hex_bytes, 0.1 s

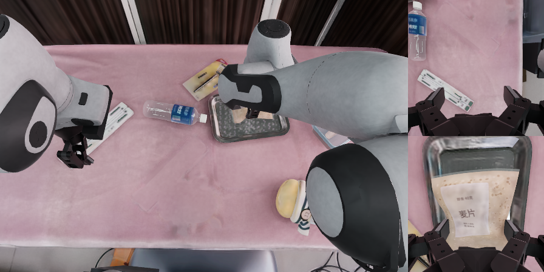R 127 787 452, -5 100 0, 10 1 -100, 77. L -248 555 233, 1 100 2, -7 2 -100, 85. Camera 868, -1 92 40, 100 2 0

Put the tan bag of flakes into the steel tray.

8008008007F68008034DE800800800800800800003
